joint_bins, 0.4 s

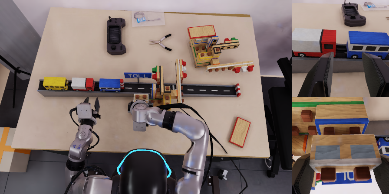R joints -112 -31 87 3 -21 -8 71, 329 31 136, 51 3 -86, -4 100 2, 63. L joints -11 38 20 -36 -52 51 20, 332 234 144, 97 2 -26, 2 -100 0, 35. Camera 49 -6 985, 34 2 -94, 6 -100 0

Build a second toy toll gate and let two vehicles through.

128 128 128 128 128 128 128 71 128 128 128 128 128 128 128 112
